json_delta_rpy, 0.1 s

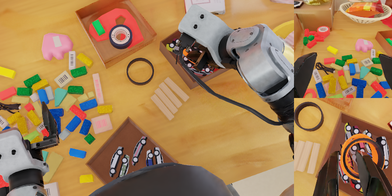R 295 -179 73, 44 29 -85, 54 -84 -1, 20. L 295 148 130, 95 -13 -28, -14 -99 -1, 82. Camera 108 1 730, 21 -9 -97, -40 -91 0

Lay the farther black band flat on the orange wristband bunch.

{"right": {"position": {"x": -1.3, "y": -2.5, "z": 14.6}, "rotation": {"roll": 0.0, "pitch": -0.6, "yaw": 0.0}, "grip": 0.30}}
